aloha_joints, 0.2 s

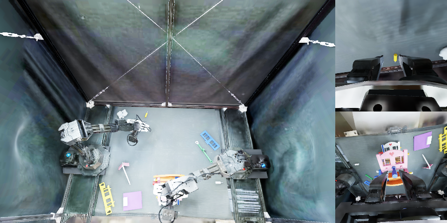R joints 23 30 -50 1 110 -60, -192 -26 263, 1 -1 -100, 9 100 -1, 31. L joints 28 3 37 39 34 104, 251 166 73, 47 -14 -87, 28 96 -1, 32. Camera -262 9 1215, 47 -1 -88, 2 -100 2
[0.495, 0.050, 0.651, 0.680, 0.594, 1.822, 0.51, 0.409, 0.522, -0.881, 0.011, 1.917, -1.052, 0.50]

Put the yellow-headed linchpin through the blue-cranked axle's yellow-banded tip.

[0.505, 0.057, 0.640, 0.681, 0.594, 1.822, 0.51, 0.416, 0.484, -0.744, 0.014, 1.804, -1.191, 0.52]
